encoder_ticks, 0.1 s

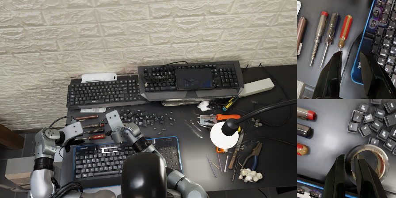R joints -94 29 -15 49 31 73 -48, 326 133 46, 48 17 -86, 37 -93 2, 10. L joints -61 99 -53 15 -44 7 -74, 275 277 93, 24 -48 -84, -93 -35 -7, 22. Camera -49 -10 1014, 48 1 -88, -2 -100 -2
983,2375,1873,2604,2398,2873,1504,10,1351,3169,1443,2222,1552,2126,1207,22

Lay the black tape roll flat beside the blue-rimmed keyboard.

921,2376,1900,2781,2377,2759,1606,0,1343,3168,1448,2222,1554,2128,1202,21
